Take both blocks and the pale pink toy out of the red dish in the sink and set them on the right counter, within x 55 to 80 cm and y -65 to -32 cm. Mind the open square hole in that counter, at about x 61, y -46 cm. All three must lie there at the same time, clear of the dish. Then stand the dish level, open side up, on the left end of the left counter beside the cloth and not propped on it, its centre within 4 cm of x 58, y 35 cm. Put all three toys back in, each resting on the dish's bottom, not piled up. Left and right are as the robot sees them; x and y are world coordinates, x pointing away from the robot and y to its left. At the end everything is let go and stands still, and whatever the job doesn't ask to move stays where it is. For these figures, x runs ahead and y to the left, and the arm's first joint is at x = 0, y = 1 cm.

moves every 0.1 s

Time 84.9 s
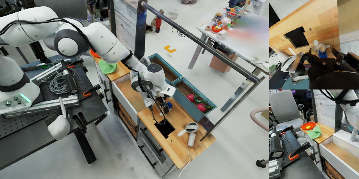C553 R547730384526596490476517596084e435602394

R499502498502503500500
R499503498502503500500
R499503498502503500500
R499502498502503500460
R499502500501502500460
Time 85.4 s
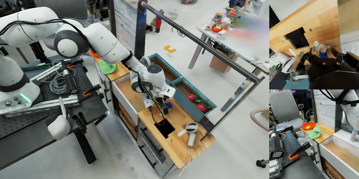C553 R547731383526596490478516596075e435602393

R500501501501501500460
R500500501500501500460
R500500501500500500460
R500500501500500500460
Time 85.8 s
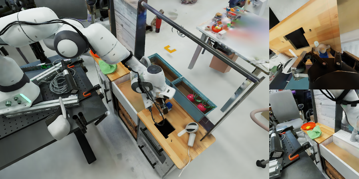C553 R547731383526596491479515597068e436602393

R500500501500499500460
hold
hold
hold
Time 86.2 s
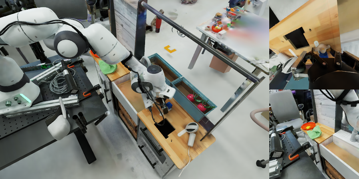C553 R547731384527596491478515596068e436602392

hold
R487485501
R475470502
R479457503
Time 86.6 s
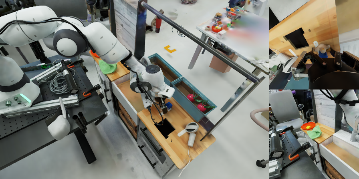C553 R546729384528596491479515597068e435599393

R486446504
R490454503
R489468501498499502490
R486484498498499503490
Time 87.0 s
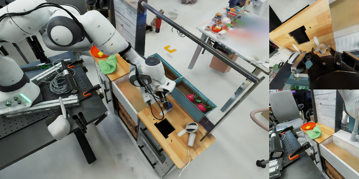C553 R546718386529595492480514597068e435589394

R486493496498499503490
R489496495498499503490
R491494495498499502490
R494493496
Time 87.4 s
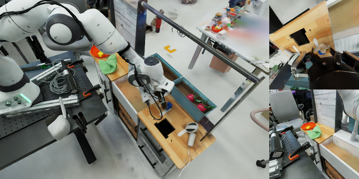C553 R543718386527596491479515597068e434587394

R496492497
R498495498
R499498499
hold
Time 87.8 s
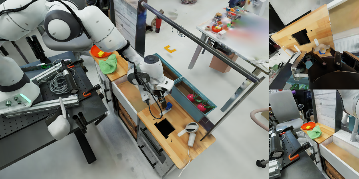C553 R542716385527596490478516596068e434585395

R501502500
R501502500
R502502500
R502502500
R502502500
R502502500
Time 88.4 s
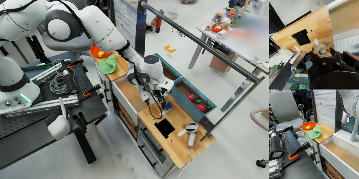C553 R542716385527596490478516596068e434584395

R502502500
R502502500
R486493508500499501490
R470485516500498501490
R457479532500495502490
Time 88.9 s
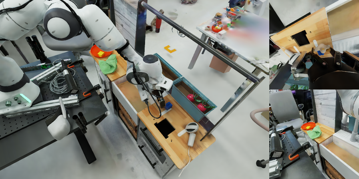C553 R539716387526596491477515596068e433582397

R449473545500493502490
R443469556500491502490
R439468561500490503490
R437471563501490503490
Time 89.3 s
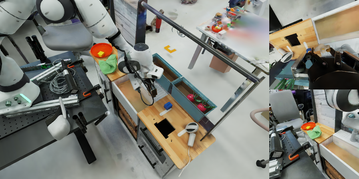C553 R526710404523597493468514594068e427571405

R439474562501489502490
R441478561501489502490
R442482562501489502490
R444484564501489502490
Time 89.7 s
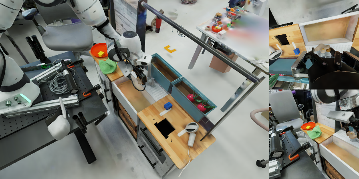C553 R509706424519598496456512589068e419561413

R445486565501490501490
R446487566501490501490
R446488566501491501490
R447490567502491500490
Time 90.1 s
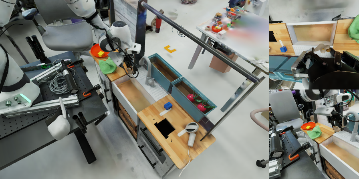C553 R493705445516599499445510583068e411557421

R448491567502491500490
R448492567502491501490
R449492567502491501490
R448493567502491501490
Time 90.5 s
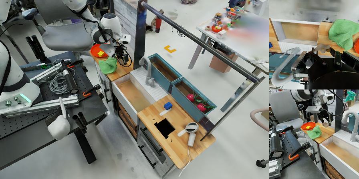C553 R477705466514599502436508576068e403555427

R448494567502491501490
R447495568502491502490
R448496568501491502490
R450498570501491502490
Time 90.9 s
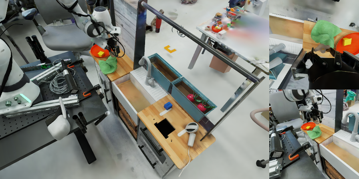C553 R459705486511599505427505568068e396555434

R452499573501491502490
R454504575502491501490
R455509576502491501490
R457517578502491501490
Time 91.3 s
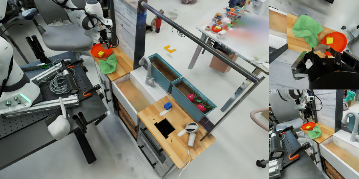C553 R442704507508599508419502559068e389557440

R457522579502491501490
R460533577502492500490
R462541574502493500490
R473548554501495500490
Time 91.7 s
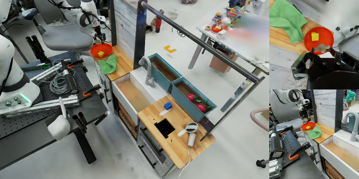C553 R427712527505599510413499549068e385567447

R483552537
R495546518
R501538508
R504526506502502498490
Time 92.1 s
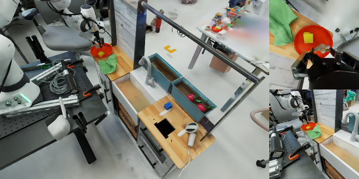C553 R422725530503600509412499547068e384578452

R504518507503502498490
R504511507503502498490
R503507506503502498490
R503504507503502499490
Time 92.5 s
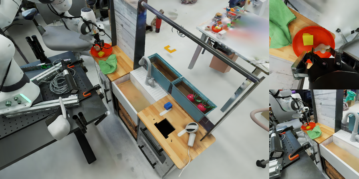C553 R422729529504600509412499547068e384581452

R503502507503502499490
R503501508503502499490
R503501508503502499490
R503501507503502499516
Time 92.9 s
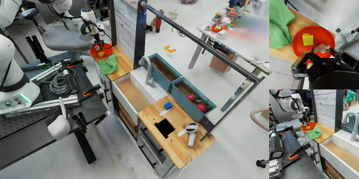C553 R422729530504599509412499547068e385581452

R503501507503502499516
R502502506502502499516
R501502505501502500509
R501502503
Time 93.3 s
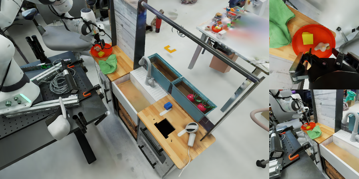C553 R423729531505599511412499548084e385582452

R500501503
hold
hold
hold
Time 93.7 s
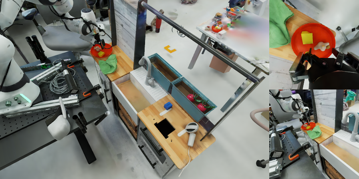C553 R423729532505599511413499549084e386582452

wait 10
R496482489
R492464480
R494443474
R498426469500501499500
R516431454500503498500
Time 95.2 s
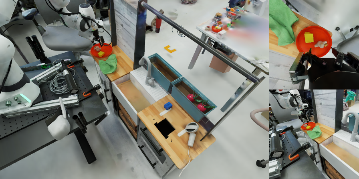C553 R423718529505599512413499549084e385572449

R533444438499505498500
R547464425498507498495
R554479420499507497495
R556487421500506497495
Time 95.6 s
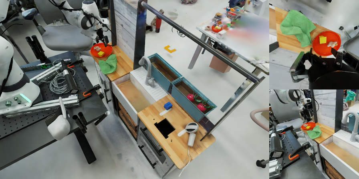C553 R438708511508599509418502557078e390560441

R554490424500505496500
R553489427501505496500
R553488429501505496500
R553487430501505496495
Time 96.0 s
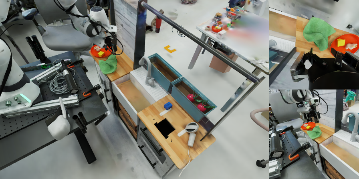C553 R457708489512599507423505564076e398557434

R555487430501505496500
R555488430501505496495
R555488430501505495500
R556489430501505495500
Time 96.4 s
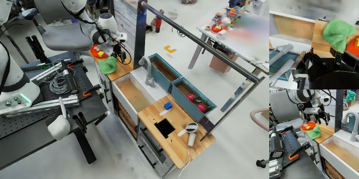C553 R476707469515599506430507571070e407556425

R556490431501505495500
R556491431501505495495
R558492432501505495495
R561493434501504495494
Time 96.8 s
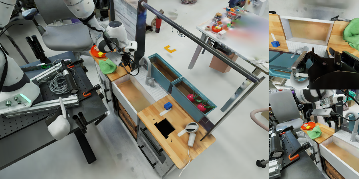C553 R493705446519598504436510577065e414556415

R564496436501504495500
R565500437502504495500
R565504438502505496500
R566507437502505496500
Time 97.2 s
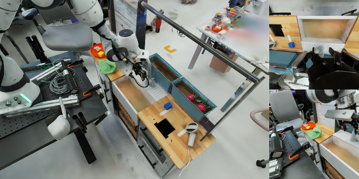C553 R512704425524597503443512582063e422560404

R568508437501505496500
R569509437501504496494
R569510437501504496494
R567513439502504496494
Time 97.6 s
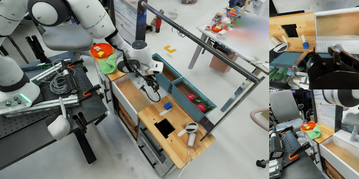C553 R531705403527596501450513586056e429568393

R565515441502504496500
R555519453502503497500
R547522464502502497500
R526521482
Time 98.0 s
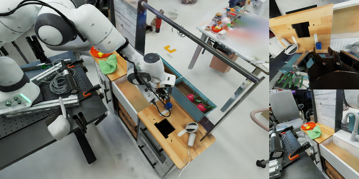C553 R545709387530596500456514589055e434578384

R509518495
R501512503501497498500
R501504505501497498500
R504499504500497498500
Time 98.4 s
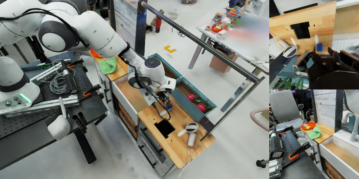C553 R545713386529596500456513589055e435583383

R504498501500498497500
R504498501500498498500
R504498501500498498500
R503499501
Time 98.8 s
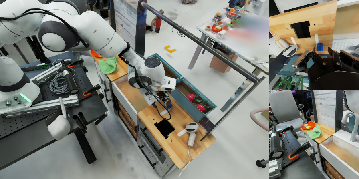C553 R546713386530595501455513589055e435583383

R502499501
hold
hold
hold
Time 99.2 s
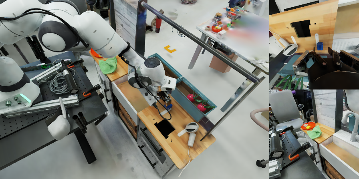C553 R546712386531595501455514588055e435583383

hold
hold
hold
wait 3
R511514500501499498500
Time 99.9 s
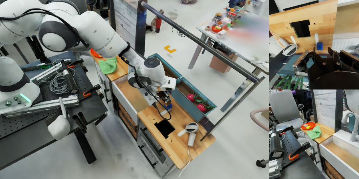C553 R546713387531595501455514588055e435584383

R522527500502499497500
R526537500502499496500
R525542499502499497500
R519537498502500497500
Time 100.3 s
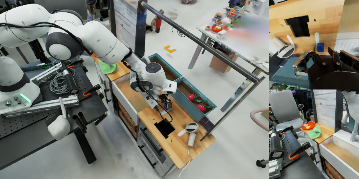C553 R550722387533594502454514588055e436593383

R514528498
R510517498
R508510499
R505504499
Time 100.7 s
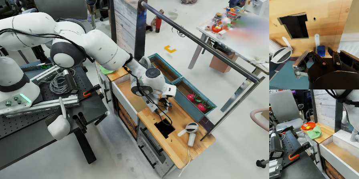C553 R551728387534594502454514588055e437601383

R501501499
hold
R500500498
R500500498
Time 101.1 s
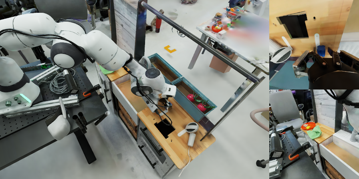C553 R552728388535594503455514588055e437602383

R500500498
R500500498
R500500498
R500500498501500500460
R500500498500500500460
R500500499500499500460
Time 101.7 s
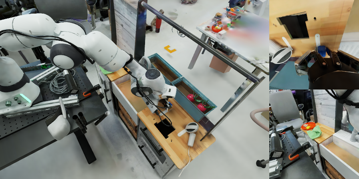C553 R552728387535594503455513588040e437602382

R500500500500499500460
R499500501500500500462
R499500500500500500462
R499500500499500500462
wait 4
R487485499
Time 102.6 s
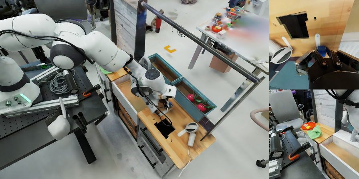C553 R552728387535594504454514588038e437601382

R474470499
R476458499
R482448499
R487456499500500504490
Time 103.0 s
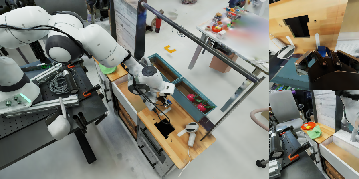C553 R550720387537593503455515588038e436592382

R488469499500500504490
R486485499500500504490
R487494498500500504490
R489497498500500503490
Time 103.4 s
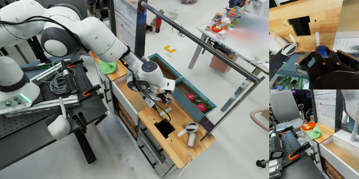C553 R548716387536593503454515588038e436586382

R492496498
R495494499
R497494499
R498496499
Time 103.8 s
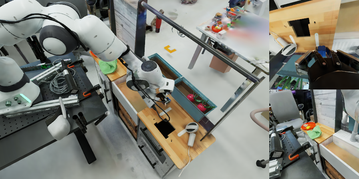C553 R547714387535594503454514588038e435584382

R499498499
hold
hold
R501502500
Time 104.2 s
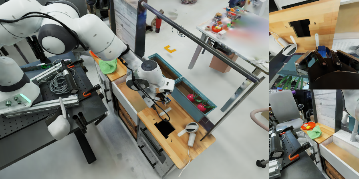C553 R546714386534594503454514588038e435583381

R501502501
R502501501
R502501501
R502501501
R502501501
R502501501
R485493507
R468485514500499500490
R453478528500498501490
R444472540500497501490
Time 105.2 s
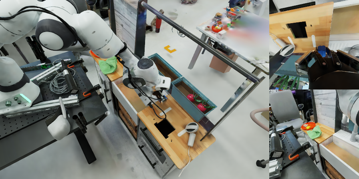C553 R540713391534594505452513587038e434578383

R436469551499496501490
R432468556499496501490
R431471558499497501490
R433474556499498501490
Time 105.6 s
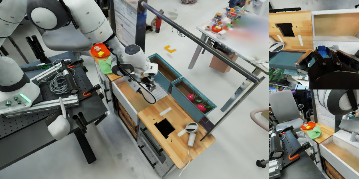C553 R522707411531595508445511583038e428565392

R438477554498498500490
R442480554498498500490
R445483555499498499490
R447484557499499499490
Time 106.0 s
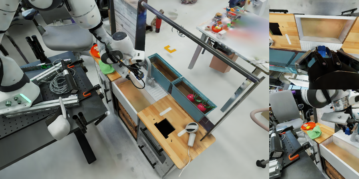C553 R504704431528595509440511579038e420557404

R449486557499499499490
R451487559499499498490
R453488561500499498490
R454490562500499498490
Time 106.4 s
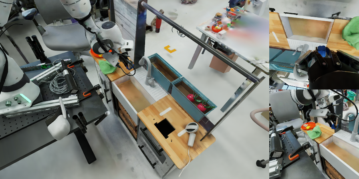C553 R487702452526596510435510576038e411553417

R455491562500498498490
R457492563500498498490
R458493564500498499490
R458494566500499499490
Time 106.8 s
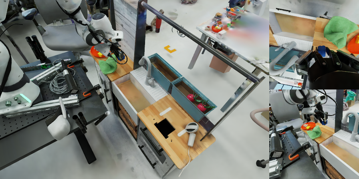C553 R471702473526596511431510571038e400553429

R460497568500499499490
R463499572500498499490
R466503576500498499490
R469508579500498499490
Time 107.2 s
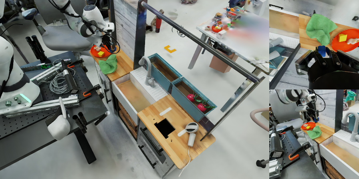C553 R455701494523596513426509567038e389554438

R473514582501498499490
R475519586501498498490
R477530583501498498490
R478539581501498498490
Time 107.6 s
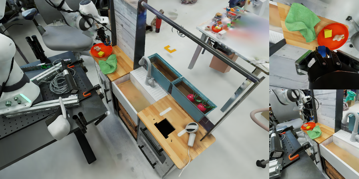C553 R443706517521597514423508563038e381562446

R485547561
R492552542
R499547522501502497490
R503540510501502498490
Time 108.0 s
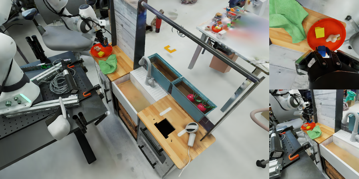C553 R437719527521597513421509561038e379575453

R505528507502502498490
R506519508503502498490
R505511508503502498490
R504507507503503498490
